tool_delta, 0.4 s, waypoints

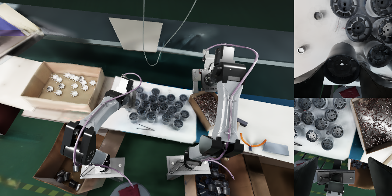R 273 614 416, -2 87 49, 100 -1 6, 87. L -99 817 444, 8 85 51, 99 -3 -12, 55. Camera 927, 1 86 51, 100 -2 0

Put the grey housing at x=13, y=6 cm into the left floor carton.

R500500500500500500500 L457379444512499477498
